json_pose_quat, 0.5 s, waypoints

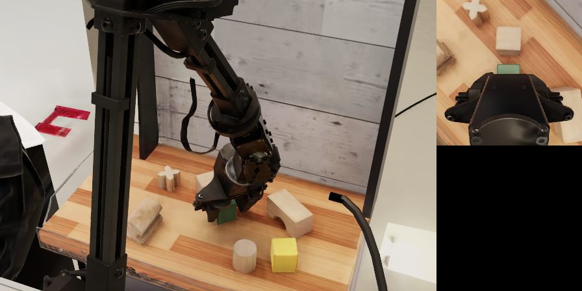R 291 4 25, 28 30 -91, 72 -69 -1, 40. Camera -234 -191 541, 75 29 -60, 37 -93 0
{"arm": {"position": [0.291, 0.004, 0.025], "rotation": [0.086, -0.900, -0.381, -0.194], "gripper": 0.040}}

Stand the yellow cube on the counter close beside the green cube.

{"arm": {"position": [0.294, 0.003, 0.058], "rotation": [0.087, -0.900, -0.381, -0.195], "gripper": 0.047}}
